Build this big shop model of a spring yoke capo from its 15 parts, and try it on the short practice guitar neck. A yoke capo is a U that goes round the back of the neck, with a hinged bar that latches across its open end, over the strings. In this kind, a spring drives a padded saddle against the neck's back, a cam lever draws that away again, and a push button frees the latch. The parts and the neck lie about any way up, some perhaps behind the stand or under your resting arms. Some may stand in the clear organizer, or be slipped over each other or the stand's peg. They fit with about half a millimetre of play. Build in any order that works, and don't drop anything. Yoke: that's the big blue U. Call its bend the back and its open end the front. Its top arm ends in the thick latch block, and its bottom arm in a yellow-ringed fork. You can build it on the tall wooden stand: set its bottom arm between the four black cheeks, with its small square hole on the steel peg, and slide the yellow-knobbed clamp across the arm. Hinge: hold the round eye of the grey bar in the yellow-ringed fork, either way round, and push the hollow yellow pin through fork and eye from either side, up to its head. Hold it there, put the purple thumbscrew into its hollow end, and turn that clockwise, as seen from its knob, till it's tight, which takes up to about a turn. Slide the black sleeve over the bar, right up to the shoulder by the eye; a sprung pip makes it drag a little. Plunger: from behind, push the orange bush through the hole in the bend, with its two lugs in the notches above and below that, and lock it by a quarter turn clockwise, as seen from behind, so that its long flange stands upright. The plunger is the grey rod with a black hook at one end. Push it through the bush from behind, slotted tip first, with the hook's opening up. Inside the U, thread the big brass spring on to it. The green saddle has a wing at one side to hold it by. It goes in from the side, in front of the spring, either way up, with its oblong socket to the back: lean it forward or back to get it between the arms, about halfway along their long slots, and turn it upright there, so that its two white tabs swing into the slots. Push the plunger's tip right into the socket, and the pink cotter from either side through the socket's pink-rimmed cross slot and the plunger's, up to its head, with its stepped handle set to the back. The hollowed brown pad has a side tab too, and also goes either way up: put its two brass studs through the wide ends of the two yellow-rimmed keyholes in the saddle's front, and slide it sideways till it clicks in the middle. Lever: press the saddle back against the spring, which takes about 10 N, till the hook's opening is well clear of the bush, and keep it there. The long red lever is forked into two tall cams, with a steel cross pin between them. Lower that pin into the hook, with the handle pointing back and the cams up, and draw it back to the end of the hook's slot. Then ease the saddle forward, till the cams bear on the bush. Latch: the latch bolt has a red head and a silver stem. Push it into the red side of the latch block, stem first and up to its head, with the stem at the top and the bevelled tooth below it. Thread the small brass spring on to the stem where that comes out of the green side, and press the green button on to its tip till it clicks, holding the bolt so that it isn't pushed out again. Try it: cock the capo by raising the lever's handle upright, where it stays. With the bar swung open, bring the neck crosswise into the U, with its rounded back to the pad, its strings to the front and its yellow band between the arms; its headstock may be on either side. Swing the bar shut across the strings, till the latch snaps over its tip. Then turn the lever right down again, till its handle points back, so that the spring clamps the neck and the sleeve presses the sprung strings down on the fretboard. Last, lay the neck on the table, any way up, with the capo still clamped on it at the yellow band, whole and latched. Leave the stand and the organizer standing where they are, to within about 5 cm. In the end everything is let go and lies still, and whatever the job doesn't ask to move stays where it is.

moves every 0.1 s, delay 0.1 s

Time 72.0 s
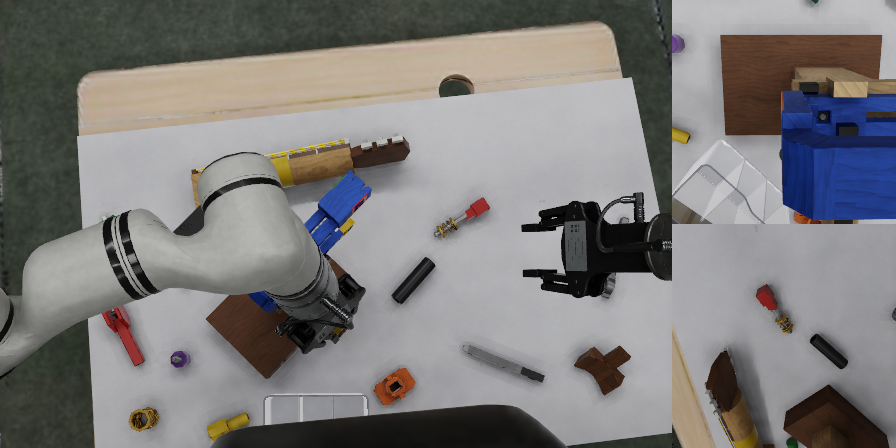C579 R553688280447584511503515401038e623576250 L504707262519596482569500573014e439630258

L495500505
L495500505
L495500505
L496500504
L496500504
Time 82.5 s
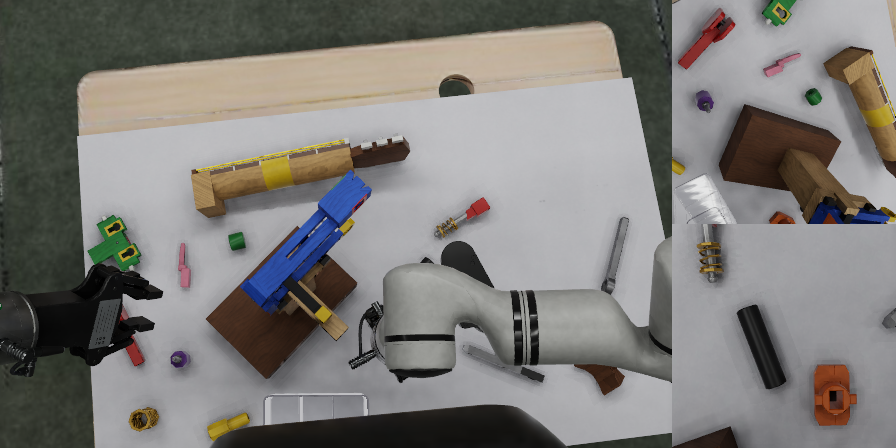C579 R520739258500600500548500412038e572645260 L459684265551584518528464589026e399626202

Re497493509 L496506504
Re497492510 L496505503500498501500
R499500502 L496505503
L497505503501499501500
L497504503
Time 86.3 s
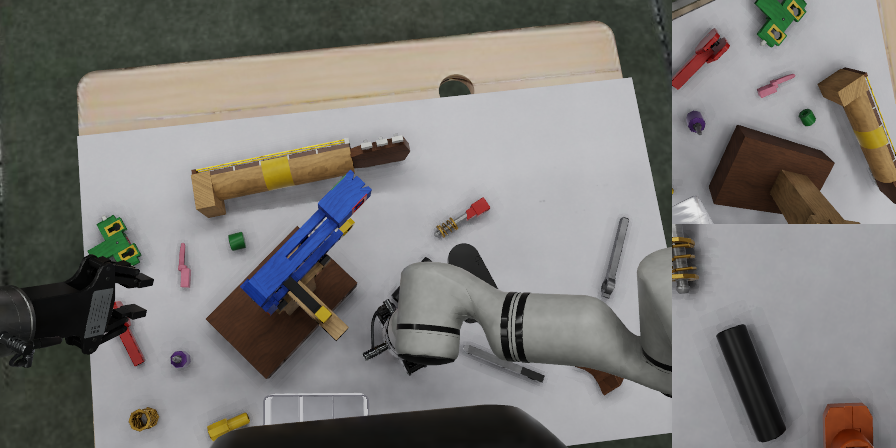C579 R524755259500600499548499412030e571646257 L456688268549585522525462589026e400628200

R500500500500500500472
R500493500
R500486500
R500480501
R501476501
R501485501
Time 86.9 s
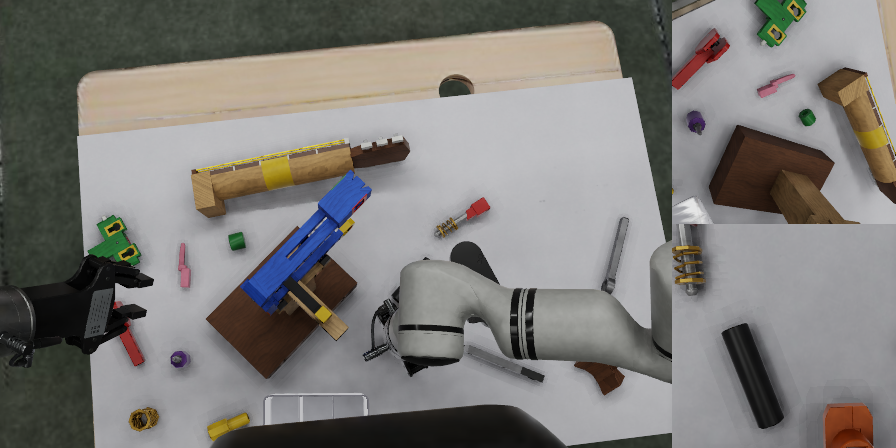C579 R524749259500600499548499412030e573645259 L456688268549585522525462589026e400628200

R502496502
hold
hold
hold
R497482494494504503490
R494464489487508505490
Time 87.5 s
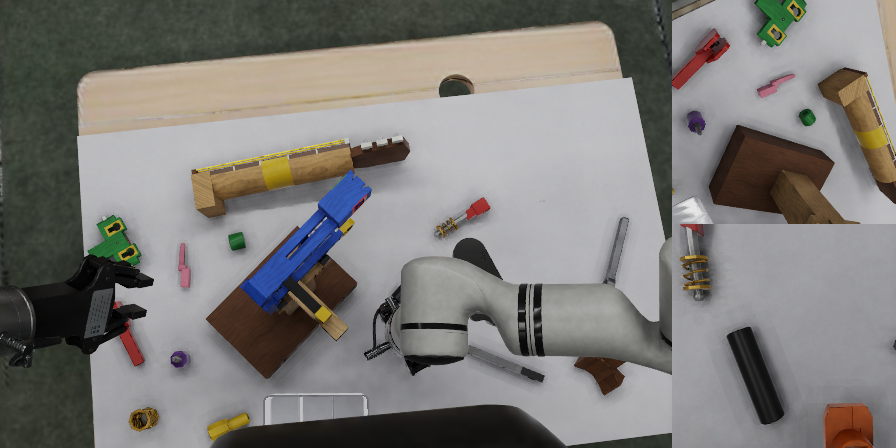C579 R524745259499600497547498412030e575644260 L456688268549585522525462589026e400628200

R494459491485510506490
R493461491486510506490
R491462492485509505490
R489463493485509506490
R488464494485510506490
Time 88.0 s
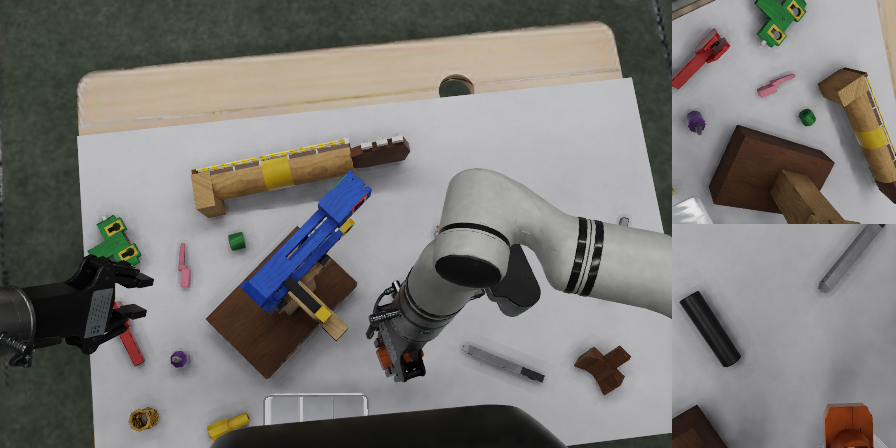C579 R518724253485595472532478408030e582638265 L456688268549585522525462589026e400628200

R489465493485510506490
R486466494485510506490
R485466495485509506490
R484467496485509506490
R484467496485510506490e498504497
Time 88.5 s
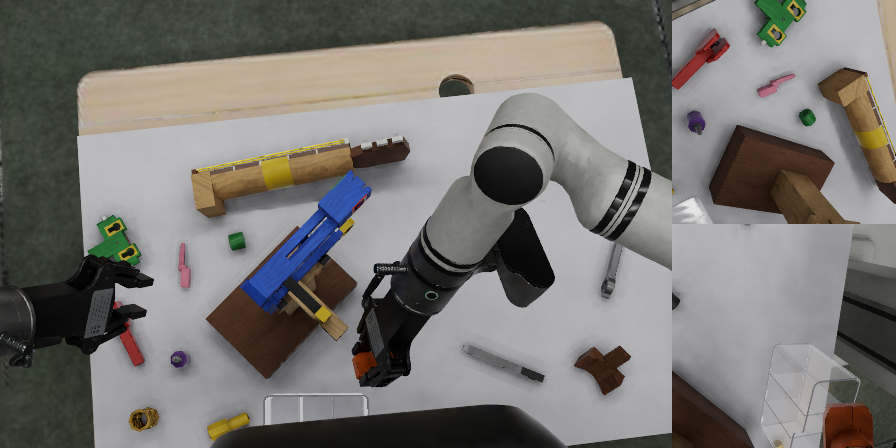C579 R511706251468581452520456413030e584636267 L456688268549585522525462589026e400628200

R483468496485509506490e496505496
R481469495484509506490
R480469497485509506490
R480469498485510506490
R479470499484510507490
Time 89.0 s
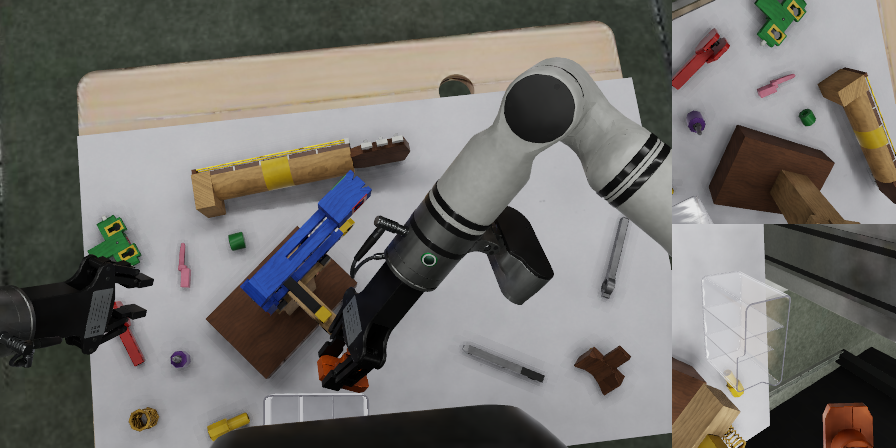C579 R501689250450562439511435425030e583637266 L456688268549585522525462589026e400628200

R478471499484509507490
R477471500485509507490
R477472500485509507490
R476473502484510506490
R475473503484510506490
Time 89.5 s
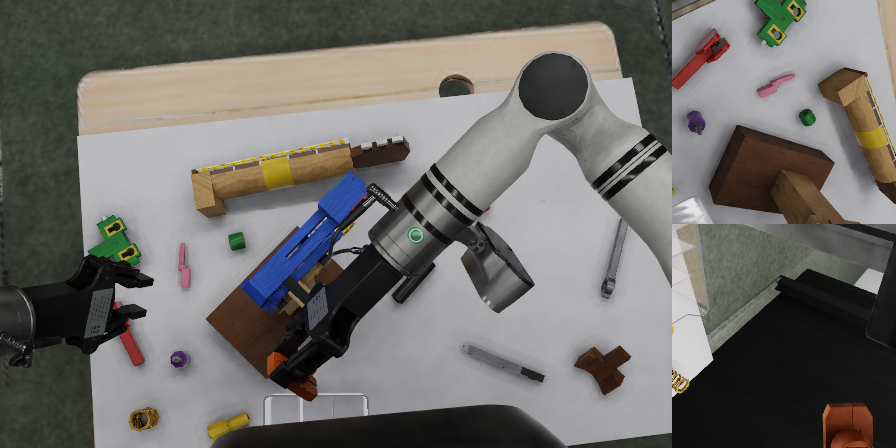C579 R490674250432537436508418444030e580640264 L456688268549585522525462589026e400628200

R473474504485510507490
R472476505485510507490
R471478507485510507490
R469479509484510507490
R481488505491506504490
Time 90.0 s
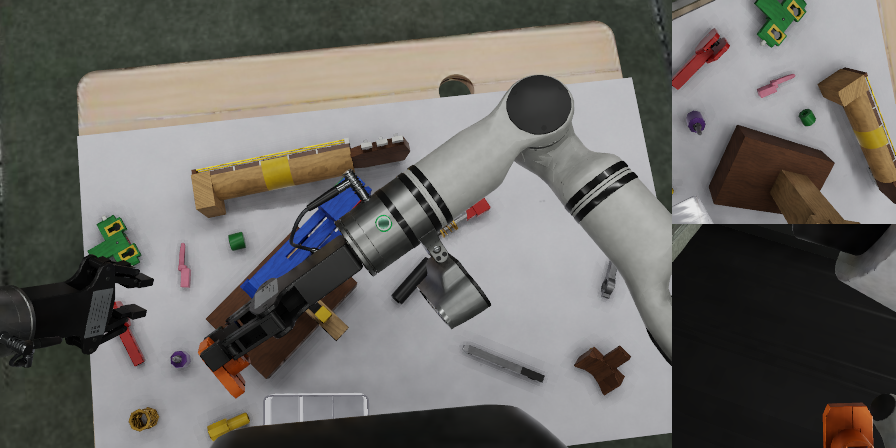C579 R476662254418511443511406467030e575644260 L456688268549585522525462589026e400628200

R494496500497501501490
hold
hold
hold
hold
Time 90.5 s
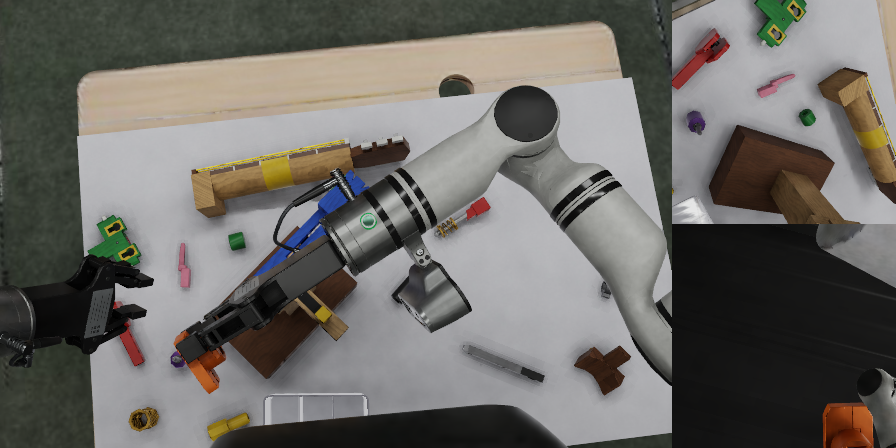C579 R472660255417506445512405472030e573645258 L456688268549585522525462589026e401628199

L503491493501497493537
L505483486501494486537
L504481482500492483524
L504480483501492482506
L505479483501492482500
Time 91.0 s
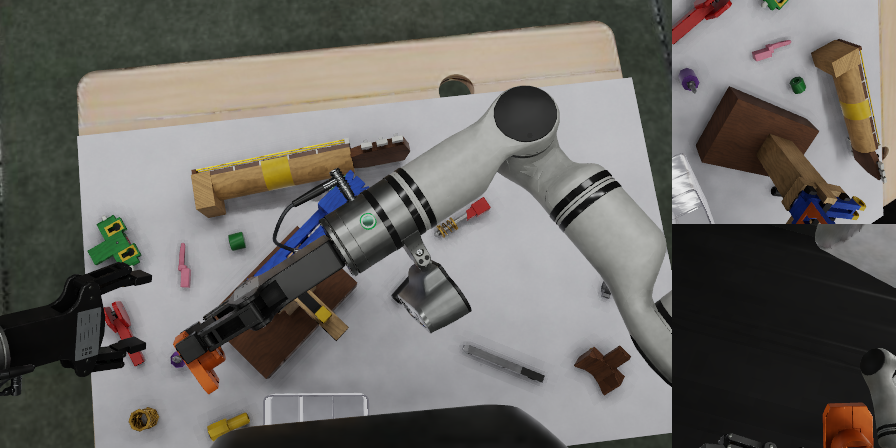C579 R472660254417506445512405472030e573645258 L458681263562573528511456589062e404628188

L505480482500492482500
L505480483500492482500
L505479483500492482500
L505478483501492482500
L505479483501492482500
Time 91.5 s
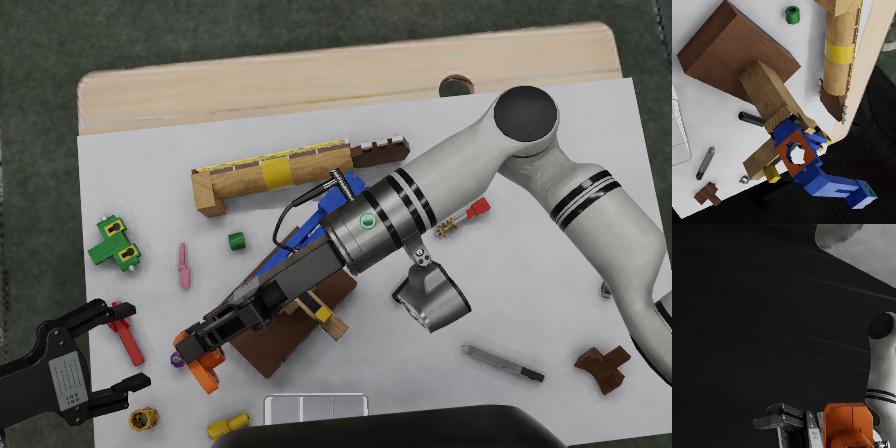C579 R472660254417506445512405472030e573645258 L460670255577550539484456588062e413629172

L505479483501492483500
L505478484501493483500
L504478484501493482500
L504479484502493482500
L505479483501493482500
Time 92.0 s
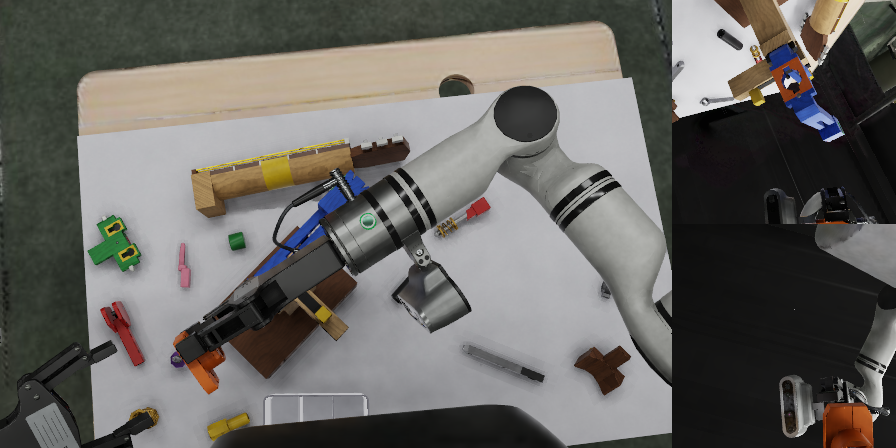C579 R472660254417506445512405472030e573645258 L462659246583523551459462583062e424629163

L505478483501492482500
L503487490501495490500
L502496497500499497500
hold
hold
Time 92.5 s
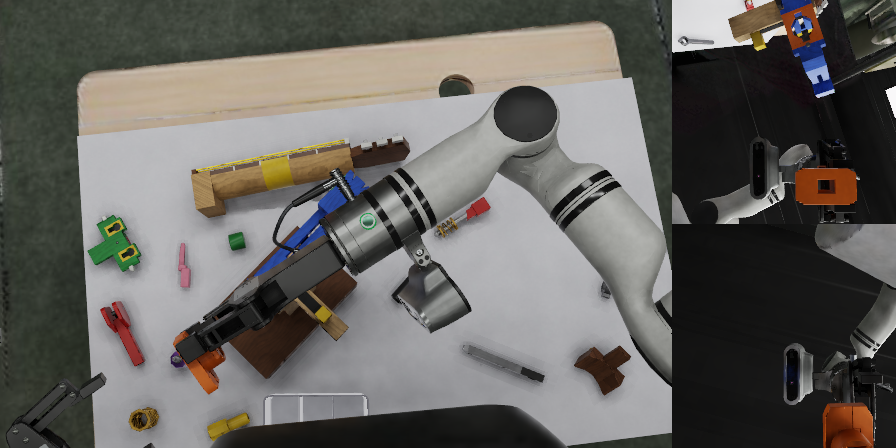C579 R472660254417506445512405472030e573645258 L463653241581507558446470579062e432630159

hold
L508509508
L513517515501499500500
L514517515
L509511510
L508507508
L509505508
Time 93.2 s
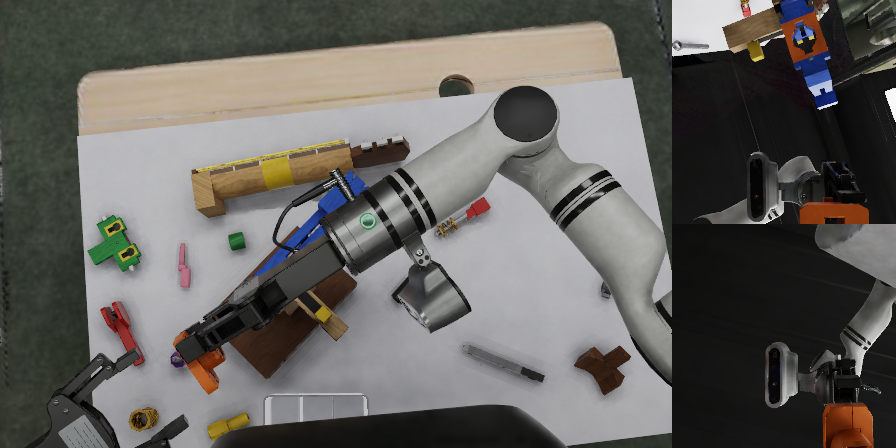C579 R472660254417506445512405472030e573645258 L469659247581506559445470578062e435634162

L510503507500499499500
L507502506
L505502504
L505501504
L506501504
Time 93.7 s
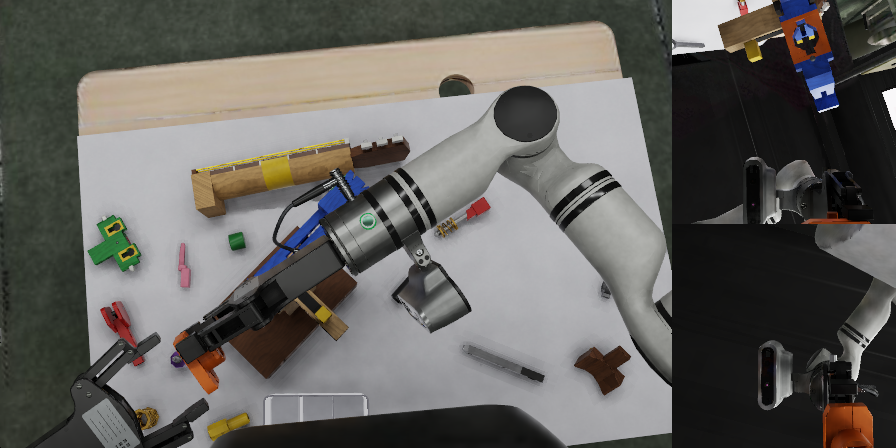C579 R472660254417506445512405472030e573645258 L472660250580506560444470578062e437636163

L505501503
L505501503
L504500503
L502500502
hold
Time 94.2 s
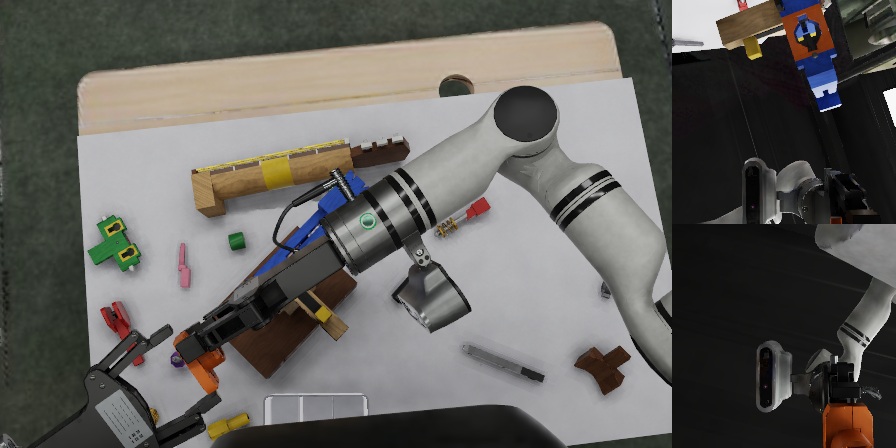C579 R472660254417506445512405472030e573645258 L474660252580506560444470578062e439637163

hold
hold
L501500500500501500460
L501500500500500500460
L500500500500500500460
L500500500500500500460
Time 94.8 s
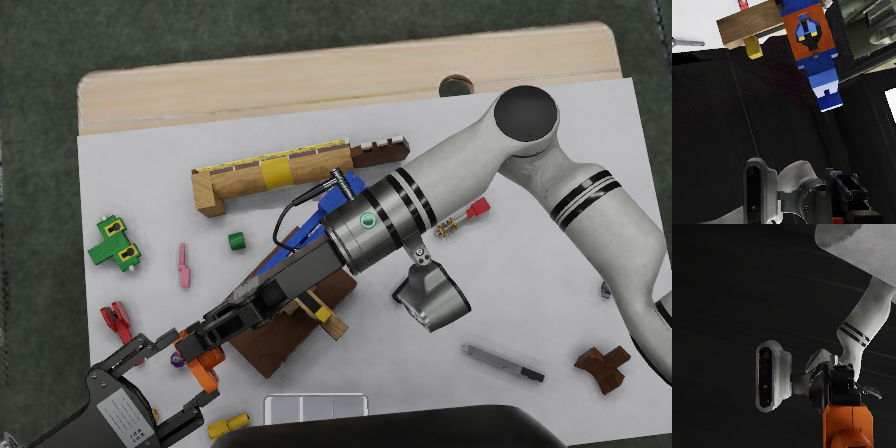C579 R472659255417506445512405472030e573645258 L475660252580506559445470578051e438637163

L500500500500500500460
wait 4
R500500500500500500514
R500500500500500500514
R500500500500500500512
hold
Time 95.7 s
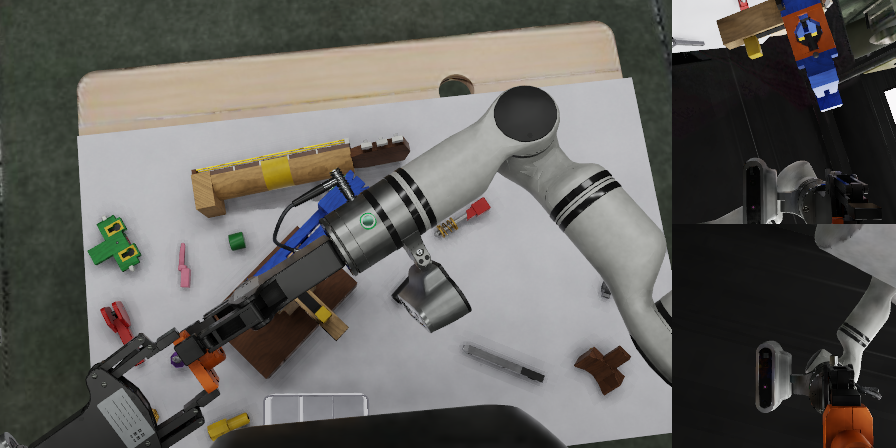C579 R472660254417506445512405472041e573645258 L475660252580506559445471578051e438637163

hold
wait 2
R509499507
R519499513
R525501516499503499500
R526502514497505498500
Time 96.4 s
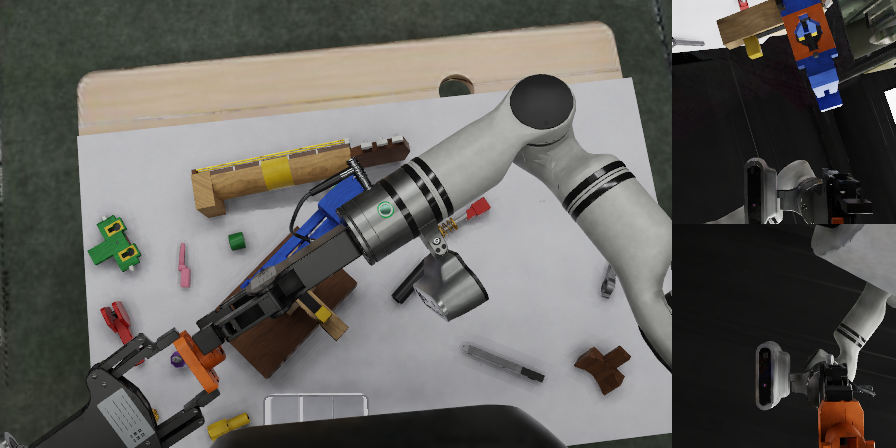C579 R477659257416506445512405472043e575645259 L475660252580506559445471578051e438637163

R527506512492509496500
R528509511489511495500
R527512510489513494500
R524513509489514494500
R522515509488514494500
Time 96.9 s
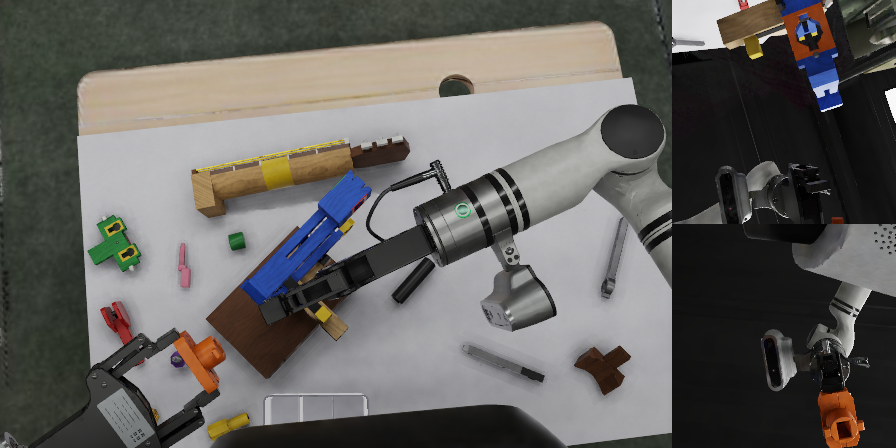C579 R490662262409505460501401487043e588648249 L475660252580506559445471578051e438637163

R522516508488513494500
R521516508488513494500
R520516508488514493500
R518516508488514493500
R518517507488513494500
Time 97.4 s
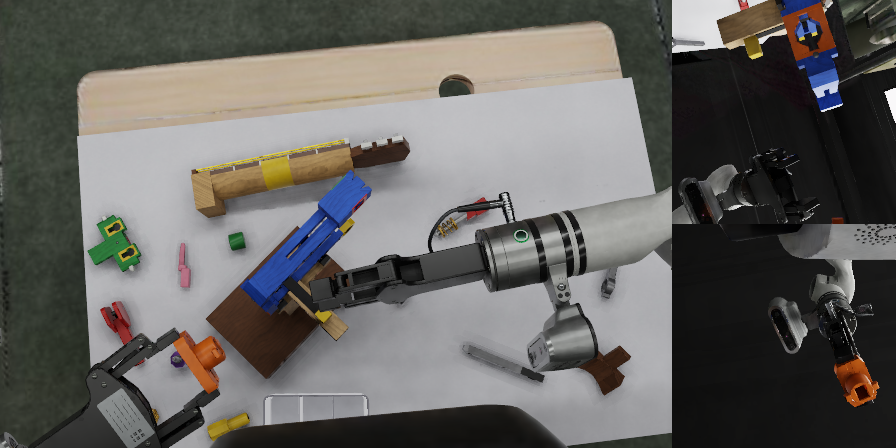C579 R500669266402508481490401512043e598649233 L475660252580506559445471578051e438637163

R517518507489513494500
R517519507489513493500
R516519507488513493500
R515519506488514494500
R513519506488514494500
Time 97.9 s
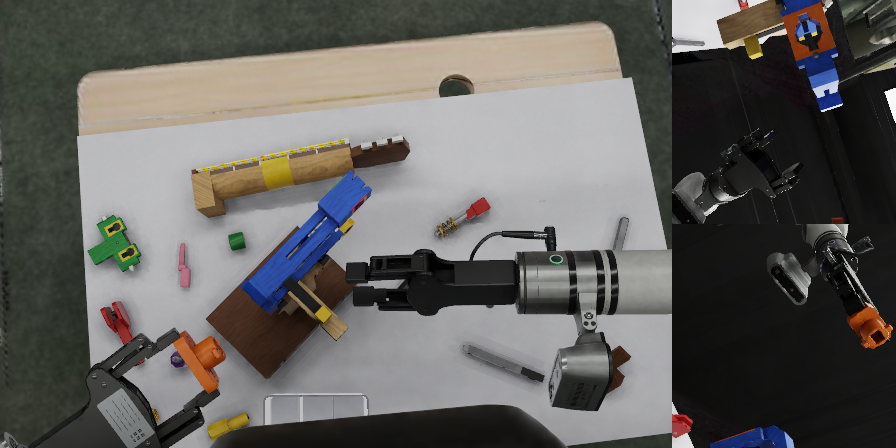C579 R508677270401517502485408536043e602648219 L475660252580506559445471578051e438637163

R513520506488513493500
R512520506489513493500
R512520506489513493500
R511521505488513494500
R510521505488513494500
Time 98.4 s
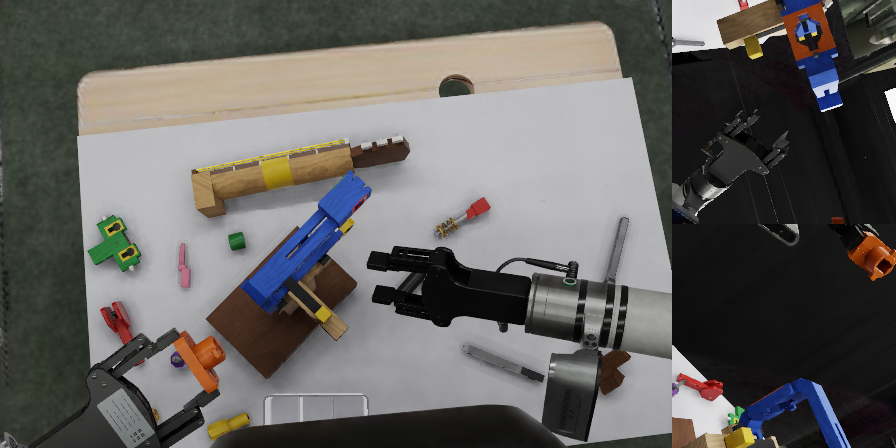C579 R514687273406530519487420559043e603646207 L475660252580506559445471578051e438637163

R508521505489513493500
R508521506489513493500
R508522505489512493500
R507523505489512493500
R504522505490512494500
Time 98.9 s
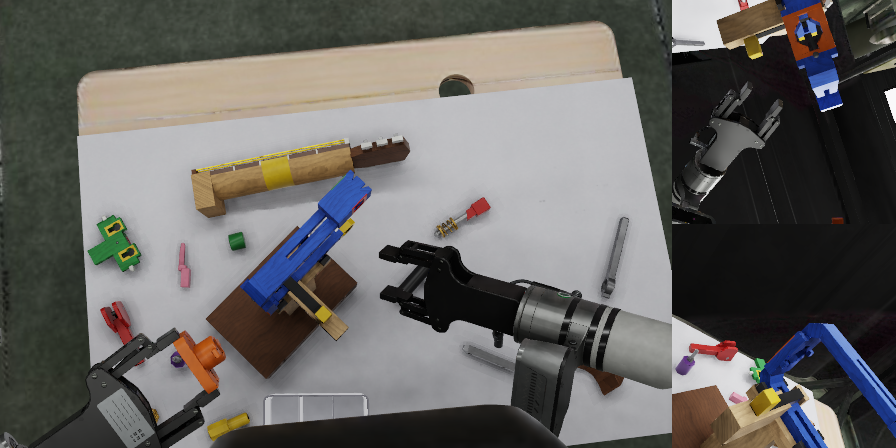C579 R517698275417545532496438578043e603644201 L475660252580506559445471578051e438637163

R502518504492510495500
R501513503494507496500
R501511503496505496500
R500510502497505497500
R499508502498504498500
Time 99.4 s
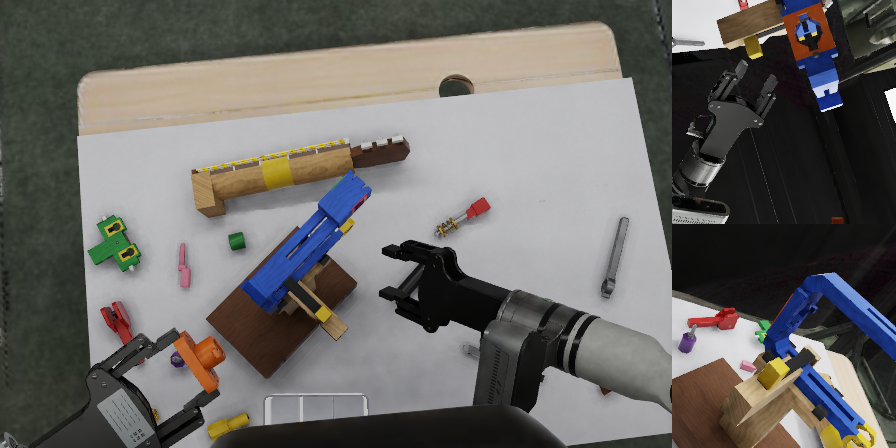C579 R518706277426556537504449586043e600645199 L475660252580506559445471578051e438637163

R499506502497503498500
R499506501497503498500
R499506501498503498500
R499506501497503498500
R499504500
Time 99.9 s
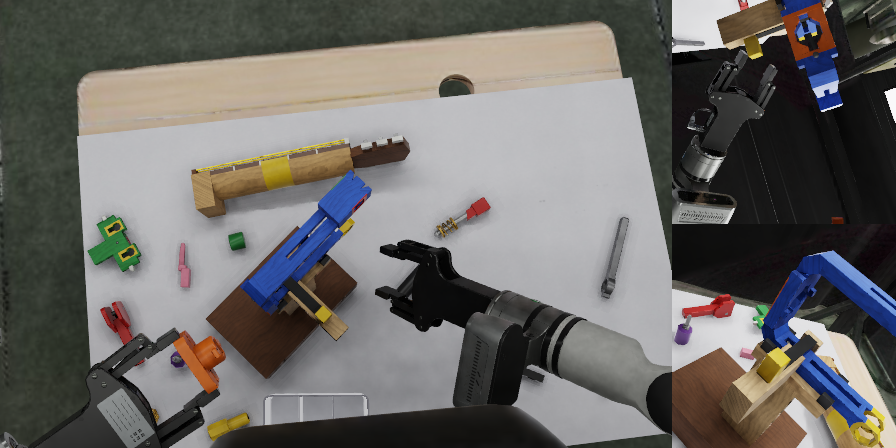C579 R517709277430560538508454589043e596647197 L475660252580506559445471578051e438637163

hold
hold
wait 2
L499515502497498499490
L499530505495496497490
L501534506494495496490
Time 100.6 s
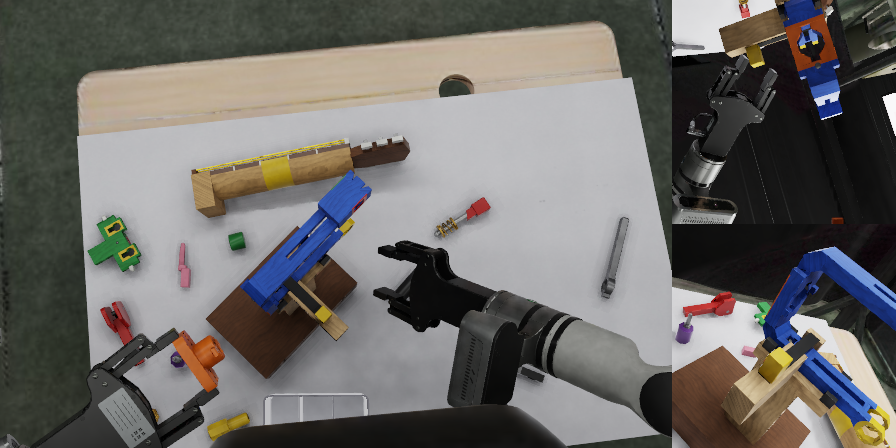C579 R517710277431561538508455589043e595647197 L474665252579507561443473577051e439638164

L501533507494495496490
L500534507493495496490
L500533507494495496490
L501533507494495497490
L501534507493495496490e497507511
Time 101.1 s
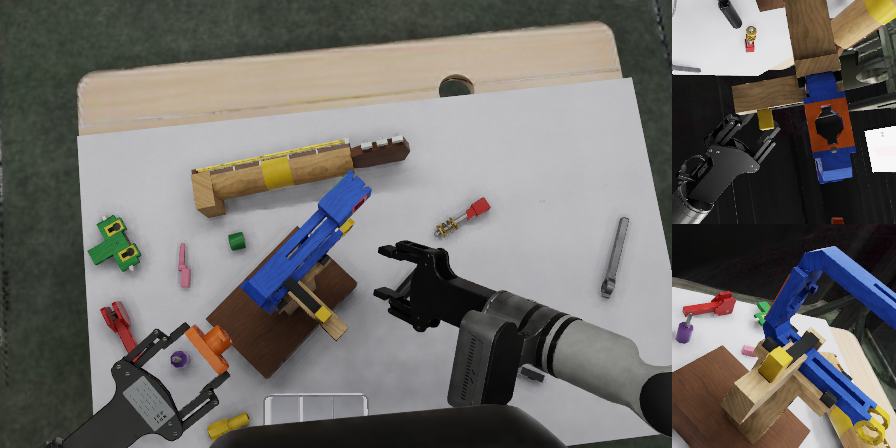C579 R517710277431561538508455589043e595647197 L473683255573509567434486574051e441643169

L501532506494496496490e494507512
L500518504497498498490
L502514505498498498490
L503517506497497498490
L503517506496497498490
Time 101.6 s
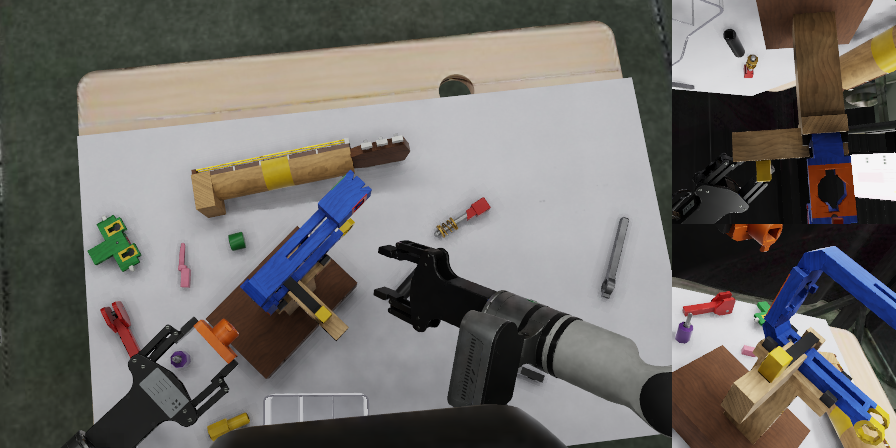C579 R517710277431561538509455589043e595647197 L473695258570511571429495570051e440646174

L503514505497498498490
L503511504e494502506
L504506505e494501504
L503504505499500499490
L504503505
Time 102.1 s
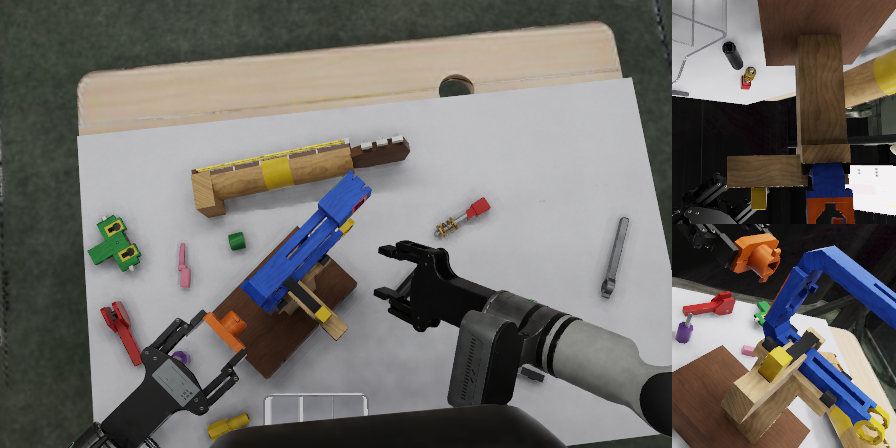C579 R517710277431561538509455589043e595647197 L475701260568512572427498569051e440648177

L505502505
L506502505499499499490
L506502505
L505502503e496498499
L503501501e494498499
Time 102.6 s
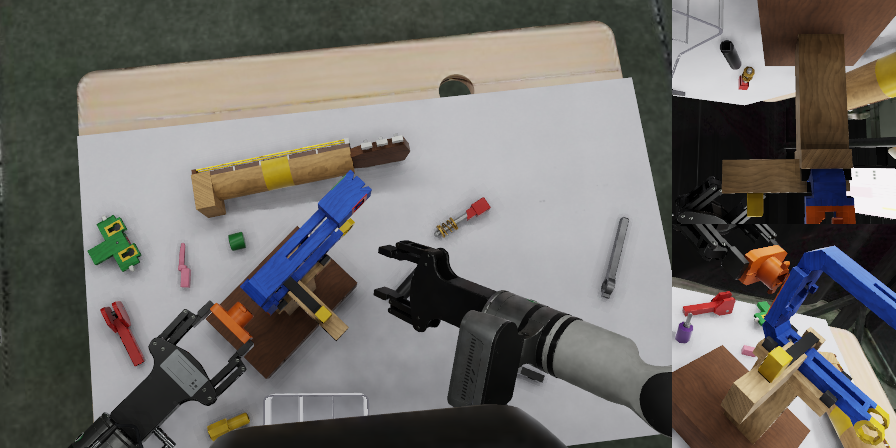C579 R517710277431561538509455589043e595647197 L477702262567512573427500568051e440649178

hold
hold
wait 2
L502501501
L504501503499500500490
L504500503
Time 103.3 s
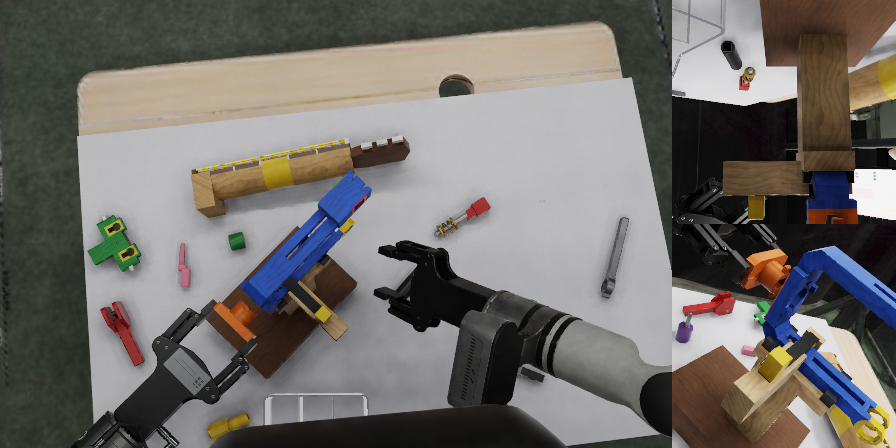C579 R517710277431561538509455589043e595647197 L477702263567513573427500568051e439648177

L503500502
L503500502
L504500503
L503500502e495498498
L503500502e494497498
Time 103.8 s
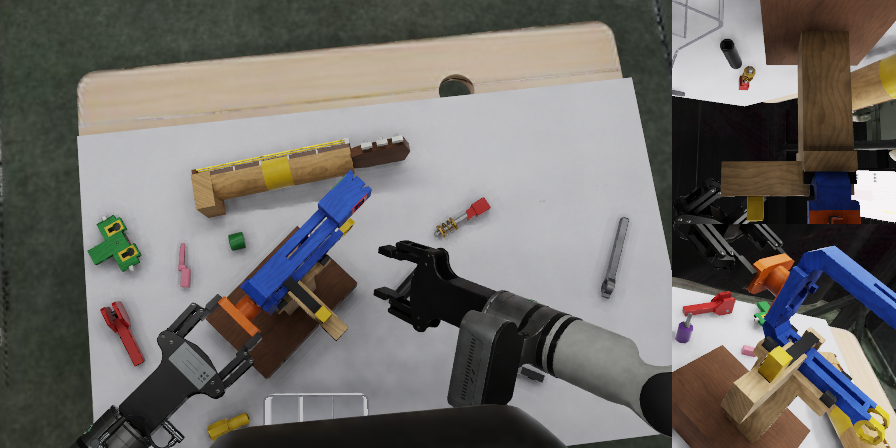C579 R517710277431561538509455589043e595647197 L478702264567513573427500568051e440648177

L501500502
L502500502
L502500502
L502500502
hold
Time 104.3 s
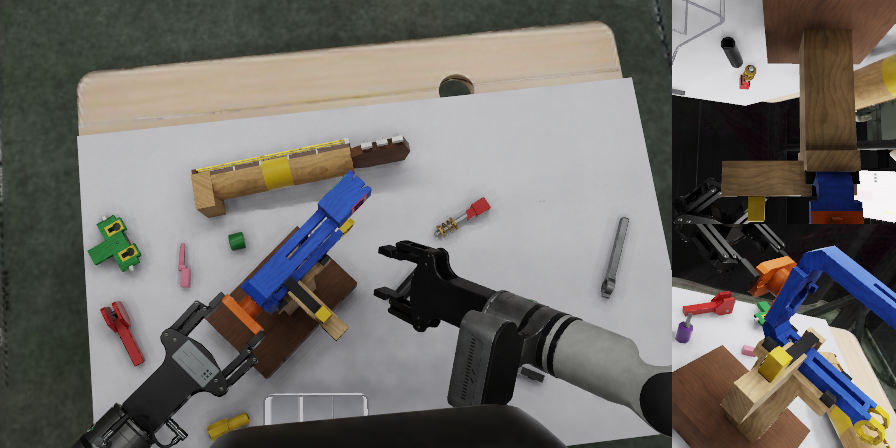C579 R517710277431561538509455589043e595647197 L479702265567513573427500568051e438648177

hold
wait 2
L502500502
L504500504
L503500503
L503500503
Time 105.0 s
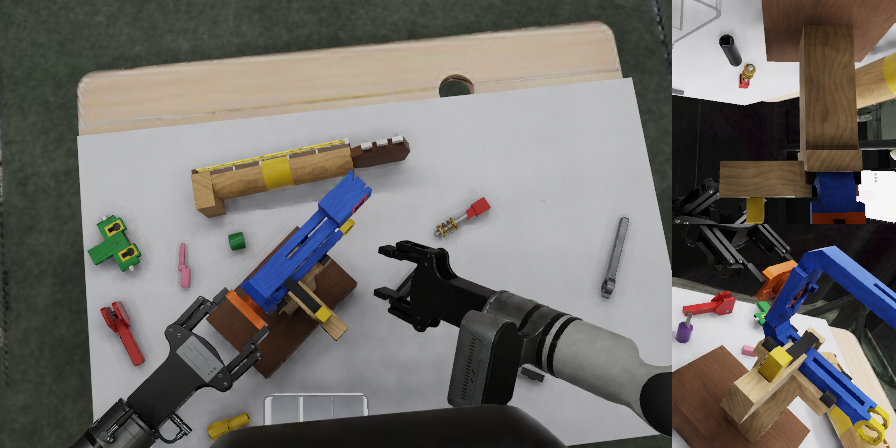C579 R517710277431561538509455589043e595647197 L480702266567513573427500568051e439648178

L504500503
L503500503
L502500502e494498499
Le493497499
L501500501
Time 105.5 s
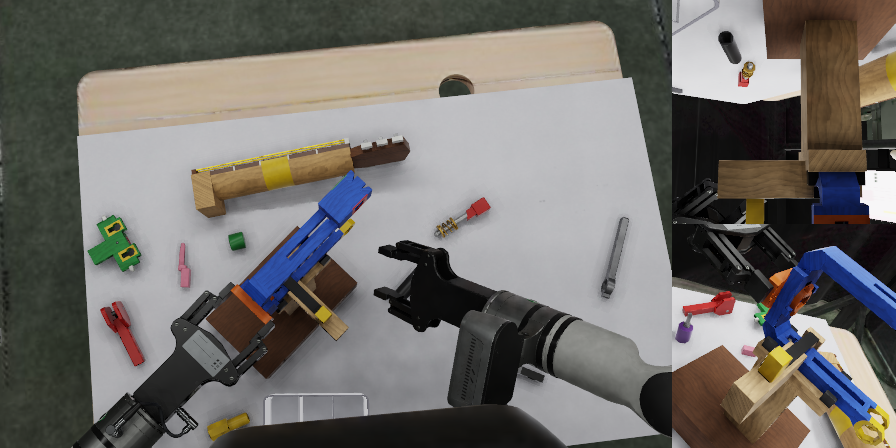C579 R517710277431561538509455589043e595647197 L481702267567513573426501568051e438648178

hold
L501500502
L501500502
L502500501
L502500501
L500500500
hold
hold
hold
L501500501
L501499501
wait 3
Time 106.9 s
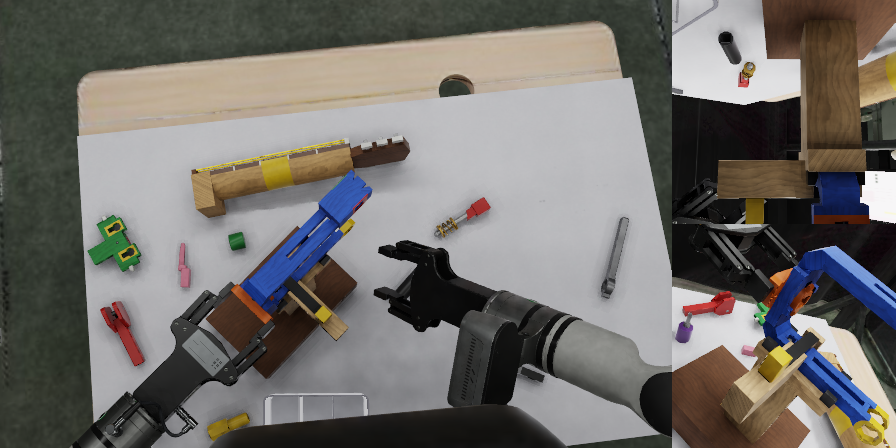C579 R517710277431561538509455589043e595647197 L481702267567513573427501568051e438648178

hold
L500500500504500504490
L500500499508500509490
L500500499511500511490
L500500500512500512490
L500500500511499512490
L500500500511499512490
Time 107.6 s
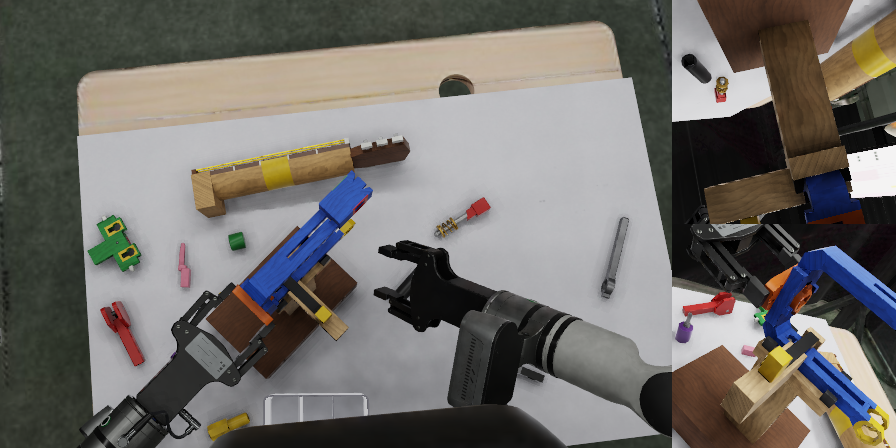C579 R517710277431561538509455589043e595647197 L481702267565513575429475566051e440648177

L500500500512500512490e502500499
L500500500512500512490e500500499
L500499500511500512490
L500499500512499512490
L500500499512499513490
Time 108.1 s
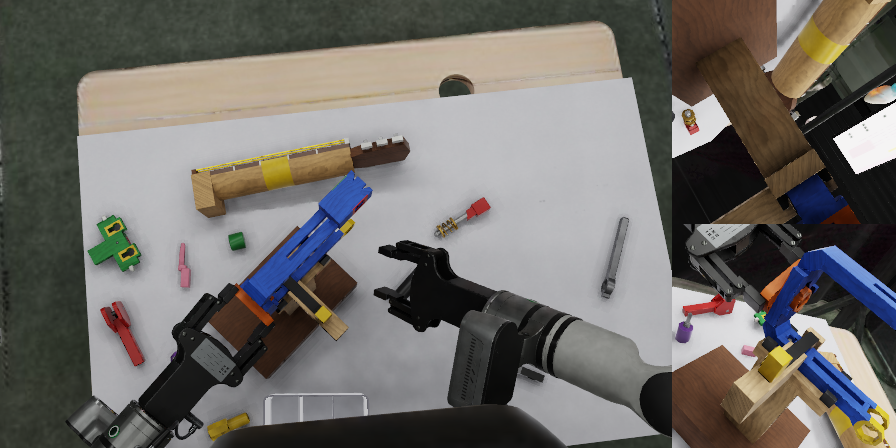C579 R517710277431561538509455589043e595647197 L481702267562511578439444556051e442649177

L501499499511500512490
L500499500512500512490e499501502
L500500500512499512490e498501503
L500500500511500512490
L500499500511500512490
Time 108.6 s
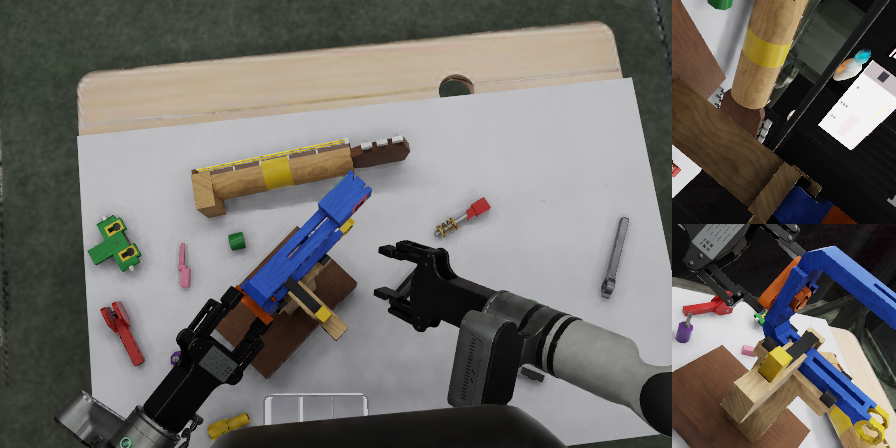C579 R517710277431561538509455589043e595647197 L481702267559507580456420540051e444650178

L500499500512500512490
L500499500512500512490
L500499500512500512490
L500499500512500512490
L500499501512500512490
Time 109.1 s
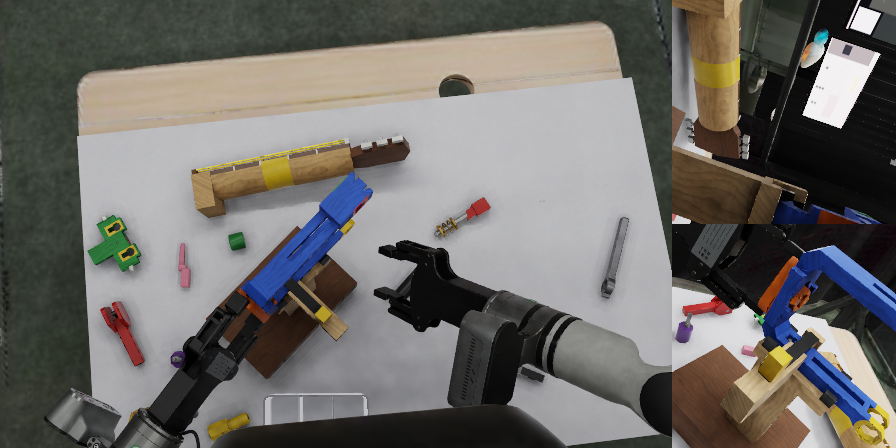C579 R517710277431561538509455589043e595647197 L481702267558503581477405520051e445651182

L500499501512500513490e494503509
L500499500512500512490e493502509
L500500500512500512490
L500499501507500507490
hold
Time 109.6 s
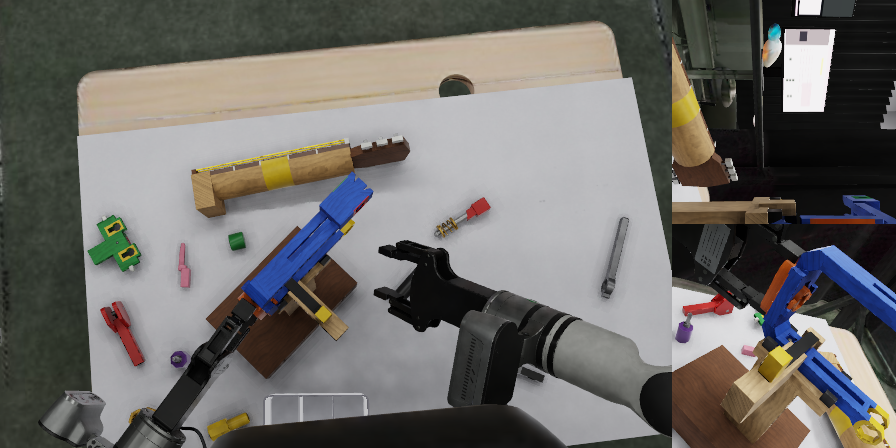C579 R517710277431561538509455589043e595647197 L481702267558499582500400499051e444653187

hold
hold
L500500500500500500514
L500500500500500500513
L500500500500500500510
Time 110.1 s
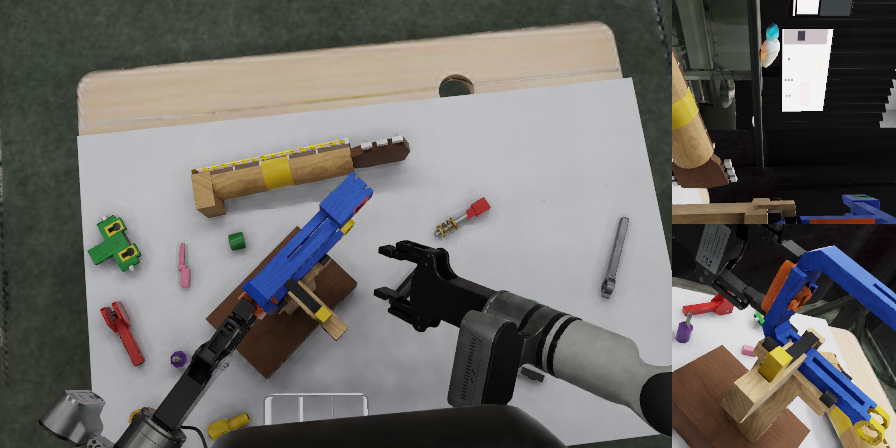C579 R517710277431561538509455589043e595647197 L482702267558499582500400498056e444653187

hold
hold
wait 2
L495499494
L492499489
L490501488
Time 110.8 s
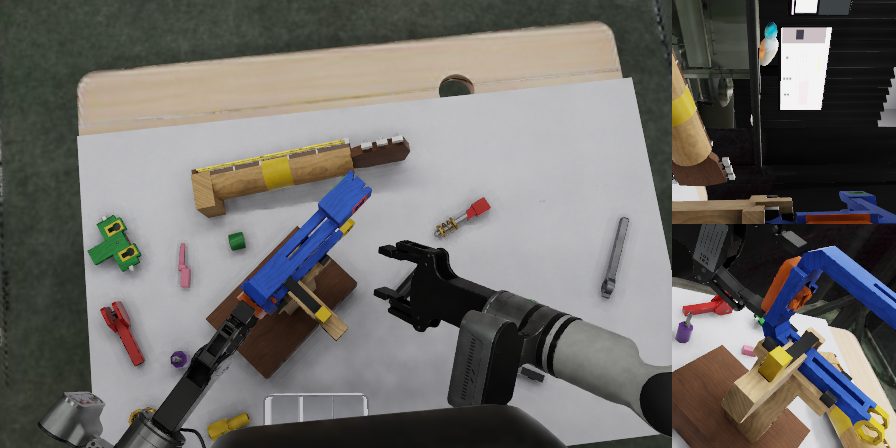C579 R517710277431561538509455589043e595647197 L481701266558498581500400498062e443653187

L493501493
L494501494
L494501494
L494501494
L494500495
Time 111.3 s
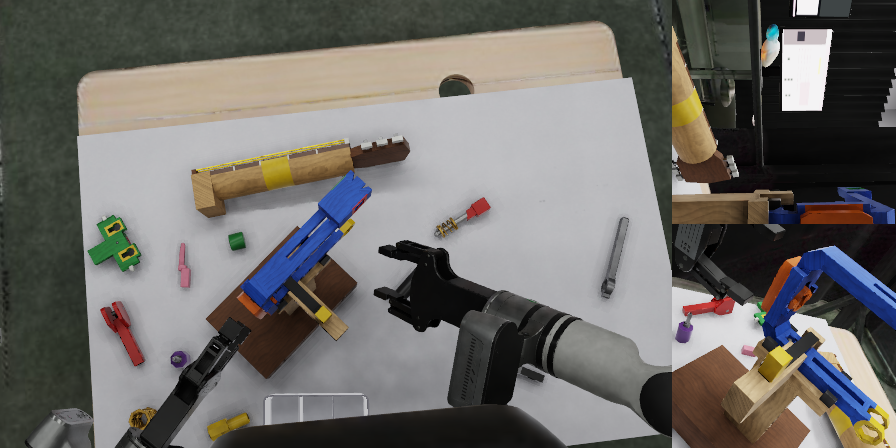C579 R517710277431561538509455589043e595647197 L478702262558499581500400498062e442653187

L494500495
L494500495
L495500495
L496500497
L498501499
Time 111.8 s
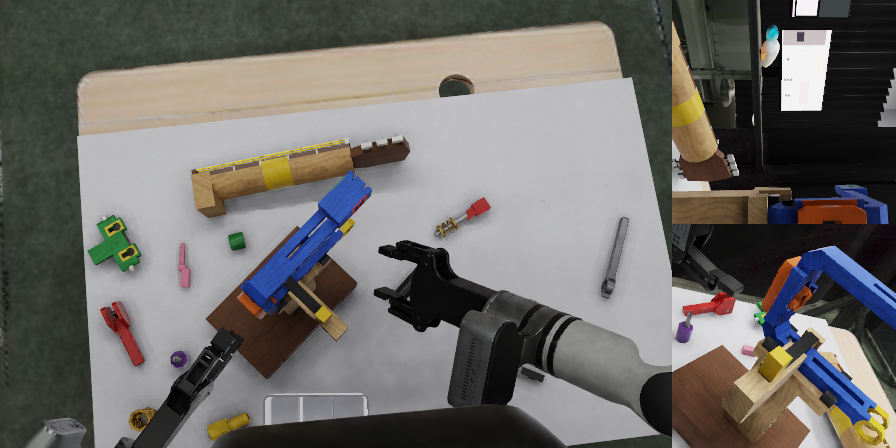C579 R517710277431561538509455589043e595647197 L477702259558499581500400498062e441653187

L498501500
hold
hold
hold
hold
R512506494496503496486
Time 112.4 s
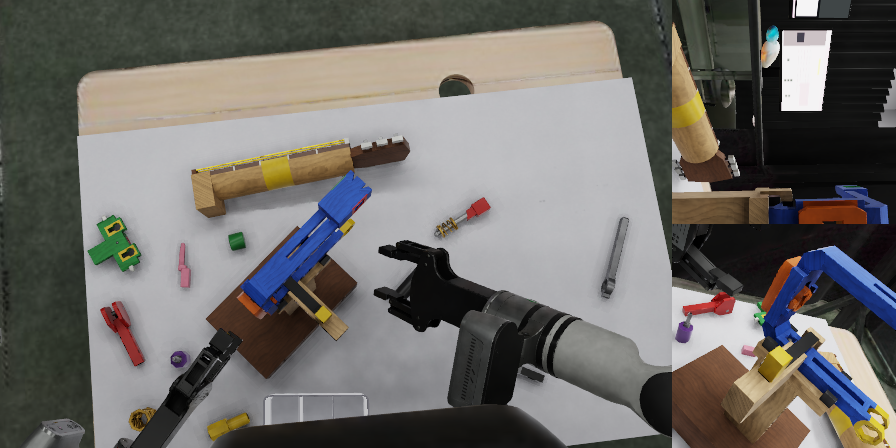C579 R517710277431561538509455589043e595647197 L476702259558499582500400498062e440653188

R525513488493506492486
R522512488494504493491
R522512488494504493500
R526514486492506491500
R522512488493505492500
